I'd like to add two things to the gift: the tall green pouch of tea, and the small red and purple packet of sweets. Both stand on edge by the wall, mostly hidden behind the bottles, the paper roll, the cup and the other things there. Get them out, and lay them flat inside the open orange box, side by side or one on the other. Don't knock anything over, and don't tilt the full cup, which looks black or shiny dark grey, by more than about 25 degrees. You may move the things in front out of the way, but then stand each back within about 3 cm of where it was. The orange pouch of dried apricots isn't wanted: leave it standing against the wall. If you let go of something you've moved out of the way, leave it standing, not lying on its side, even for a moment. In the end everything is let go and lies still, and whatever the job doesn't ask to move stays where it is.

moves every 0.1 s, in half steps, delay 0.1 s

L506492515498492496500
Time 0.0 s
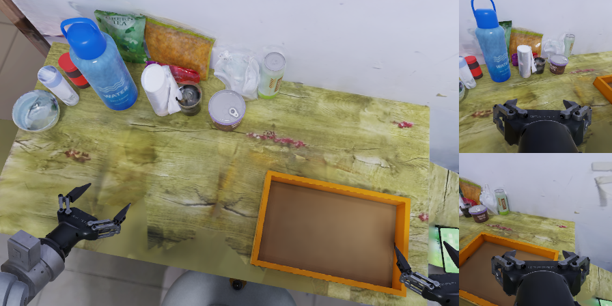C573 R603688258493556583600500509102e572649115 L437692285534559573591499458102e409639142

L510482531495486495500
L528456563494472487487e446522555
L535442586492460483487e378490600
L545438601488454481481e357504659
L545438613483446478488e384550716
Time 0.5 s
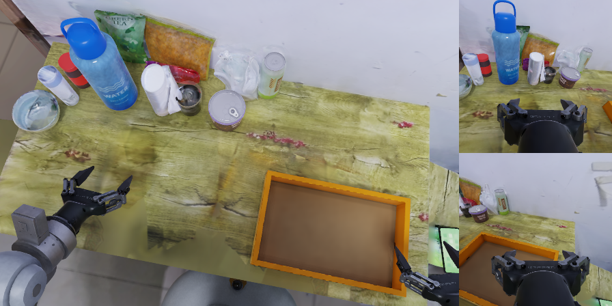C573 R603688258493556583600500509102e572649115 L440684300522560577598486483087e399645160

L544436627479438476483e422584774
L542434638475432475488e449580829
L536438645470428473484e476554868
L523446650465422476490e502508885
L511452652461420479486e474372882
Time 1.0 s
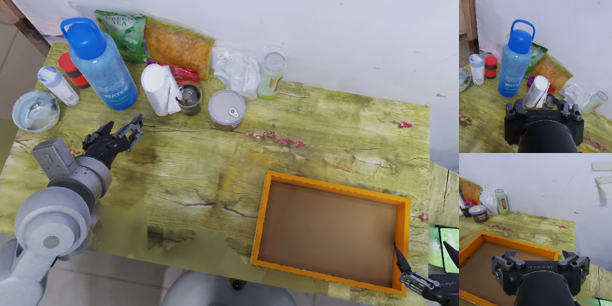C573 R603688258493556583600500509102e572649115 L449671327504564577591466524064e388652206

L501452655461420479490e470264851
L470454661462412483487e494214803
L435452675460400483491e531194762
L406446695460388485489e567206727
L384434714462380487492e604226701
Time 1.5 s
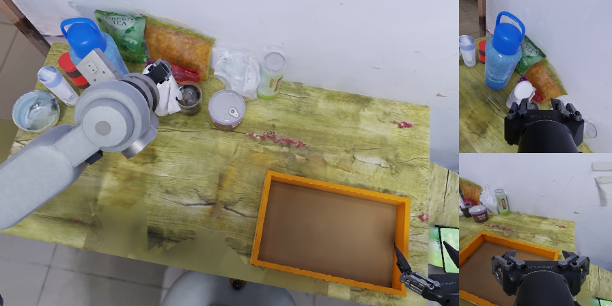C573 R603688258493556583600500509102e572649115 L463668347496577563576461552048e390633254

L372434714470386490492e617280663
L368436702479398495495e625338625
L377474661490426497500e599412578
L398522620494452497500e572472547
L425546562496478499500
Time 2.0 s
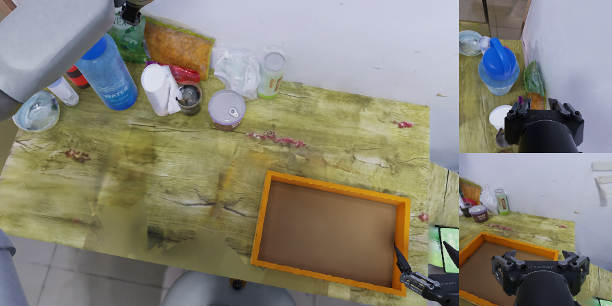C573 R603688258493556583600500509102e572649115 L447664385472588538528470591039e409604282

L455550524496492501500
L481526510
L492510503
L498502500
L498502500
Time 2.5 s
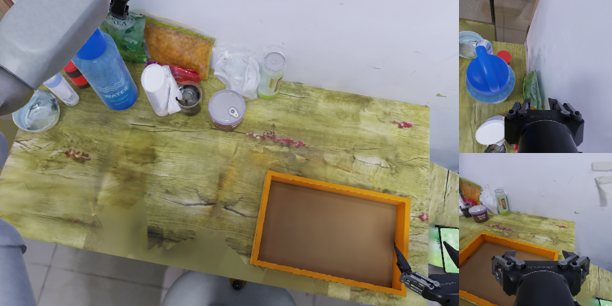C573 R603688258493556583600500509102e572649115 L441670388471589535525471593039e413606284

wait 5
L491522505
L481540508
L471554508
L469554510
L469548508
L473542507e497532494
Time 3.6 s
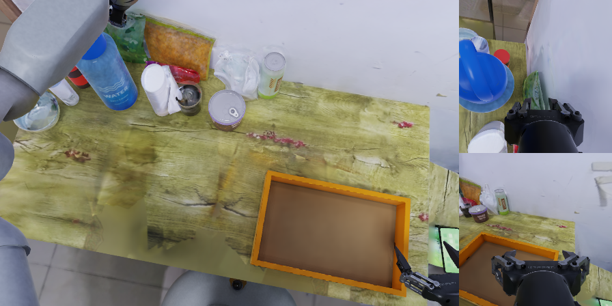C573 R603688258493556583600500509102e572649115 L436682391471589535526472592039e413610283

L482522504502500500460e497524494
L494510501500500498460
L500496500500500500472
L504496501502500500485
L502494502502500500487
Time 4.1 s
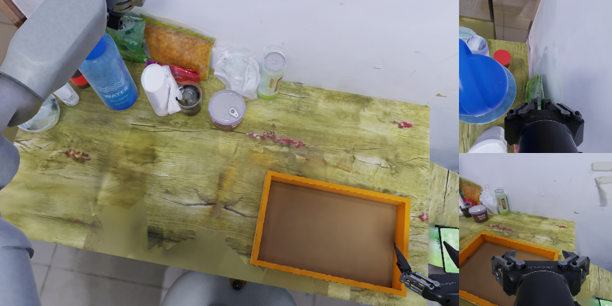C573 R603688258493556583600500509102e572649115 L434685391471589535525472593013e413613283

L502494502502500500487
L502494502500500500488
L502496502
L502496504
L500496502
hold
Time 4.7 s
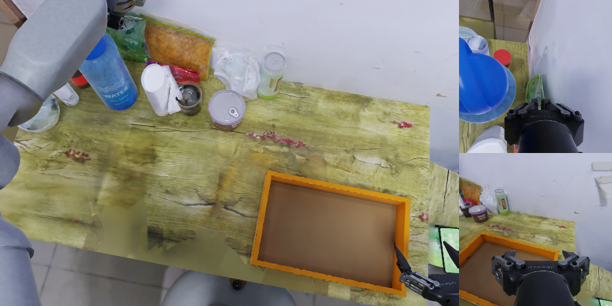C573 R603688258493556583600500509102e572649115 L434685391471589535525472593012e413612283

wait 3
L499482492495498505490
L500466482489496511490
L505436477492498515490
L504420471498498516490
L518396464510504513490
L534388451517512510490
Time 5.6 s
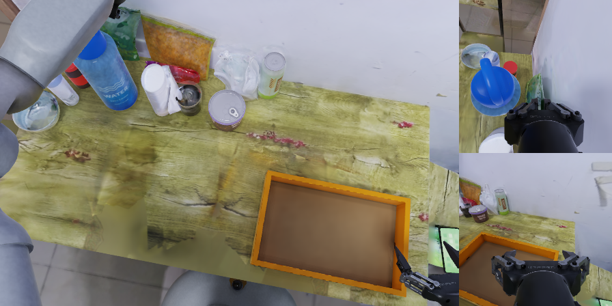C573 R603688258493556583600500509102e572649115 L434667386460586532525476594012e412604283

L556396430521522503490
L574410412520532497490
L577440406515534494490
L573454410513532492490
L556472432509526495490
